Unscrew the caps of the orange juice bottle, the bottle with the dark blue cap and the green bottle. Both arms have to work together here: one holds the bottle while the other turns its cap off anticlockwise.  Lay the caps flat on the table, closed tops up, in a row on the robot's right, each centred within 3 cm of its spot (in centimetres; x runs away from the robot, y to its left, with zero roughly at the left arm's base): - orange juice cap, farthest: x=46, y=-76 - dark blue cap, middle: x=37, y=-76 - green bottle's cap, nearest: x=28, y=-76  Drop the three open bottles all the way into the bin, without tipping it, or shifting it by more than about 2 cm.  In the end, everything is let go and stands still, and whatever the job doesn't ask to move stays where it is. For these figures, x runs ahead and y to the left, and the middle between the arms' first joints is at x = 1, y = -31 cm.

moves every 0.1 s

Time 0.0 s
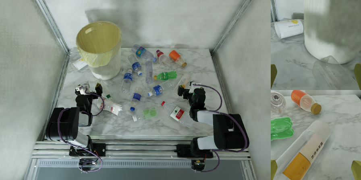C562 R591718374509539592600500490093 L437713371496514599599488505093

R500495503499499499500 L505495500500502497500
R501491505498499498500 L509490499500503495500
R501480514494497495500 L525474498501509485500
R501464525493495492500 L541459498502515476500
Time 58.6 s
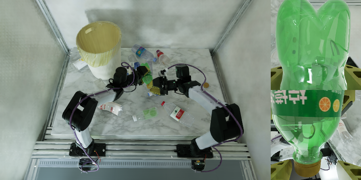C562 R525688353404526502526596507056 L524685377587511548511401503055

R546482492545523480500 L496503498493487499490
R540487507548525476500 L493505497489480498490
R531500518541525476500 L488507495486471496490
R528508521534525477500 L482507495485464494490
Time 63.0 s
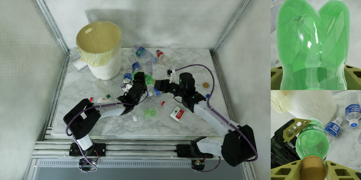C562 R531686363426536557565561545029 L517691376530521593482405527055

R499500499499499500473
R499500499499499500473
R499500499500499500473
R500500498509495493490
R500500498519490486490
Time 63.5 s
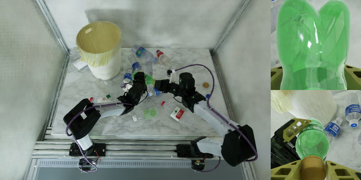C562 R531686363426536557565559547029 L517691376530521593482405527055

R500500498535483475490
R500500498548478466490
R500501498558473459490
R500501498564471454490
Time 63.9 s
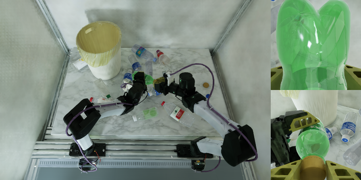C562 R530685362425535557564513576029 L517691376529521593482405527055

R501500498567470452490
R501500499569469451490
R502501499568470452490
R502500499566471453490
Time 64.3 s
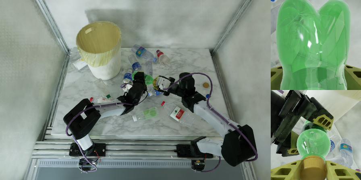C562 R529686361424534555529441576029 L516691376529521593482405527055

R507498496548479466490
R511496493530487478490 L502500499
R524492484515494488490 L503499499
R535488476507498493490 L503499499
